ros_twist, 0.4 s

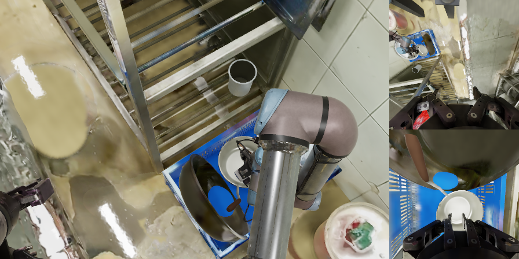R 482 -300 185, 18 1 -98, 94 29 17, 30. L 381 284 984, 49 2 -87, -3 100 0, 87. Camera 142 26 1682, 34 -11 -93, -30 -95 0

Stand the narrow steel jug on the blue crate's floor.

right_twist: {linear: {x: 0.124, y: 0.107, z: 0.200}, angular: {x: -0.47, y: -0.04, z: 0.53}}
right_gripper: {position: 0.030}
left_twist: {linear: {x: 0.000, y: 0.000, z: 0.000}, angular: {x: 0.00, y: 0.00, z: 0.00}}
left_gripper: {position: 0.087}
